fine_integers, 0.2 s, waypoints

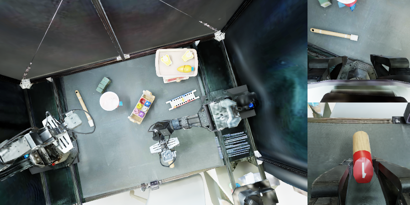R -185 -112 66, -82 -9 -57, -8 100 -4, 25. L 74 279 253, 4 -9 -100, -92 -39 0, 45. Camera 41 -83 1002, 9 -3 -100, -25 -97 0
-18464,-11182,6553,655,-21783,871,2508,7384,27891,25266,25708,-17046,1287,4542

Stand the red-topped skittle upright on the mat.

-16444,-10460,8757,865,-25031,431,0,7386,27893,25264,25694,-17055,1295,4576
